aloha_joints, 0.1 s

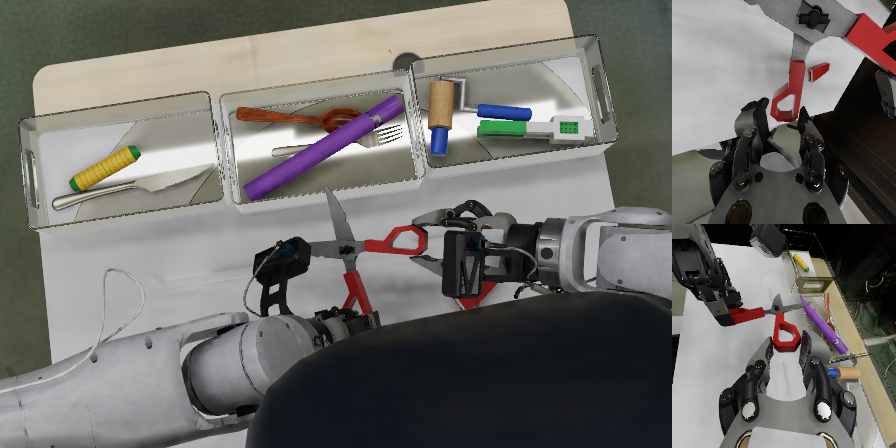R joints -17 -29 -32 -106 -54 -1 -17, 302 -83 169, 28 85 -45, 96 -20 21, 37. L joints 40 -50 7 -115 -43 42 8, 215 2 119, 12 -49 -86, 16 -85 51, 37. Camera 187 34 1117, 16 -2 -99, -15 -99 0
[0.696, -0.876, 0.117, -2.009, -0.758, 0.735, 0.139, 0.31, -0.289, -0.506, -0.563, -1.854, -0.951, -0.013, -0.304, 0.30]

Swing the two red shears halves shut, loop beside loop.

[0.729, -0.899, 0.078, -2.015, -0.887, 0.753, 0.235, 0.00, -0.394, -0.481, -0.581, -1.929, -0.983, 0.239, -0.305, 0.00]
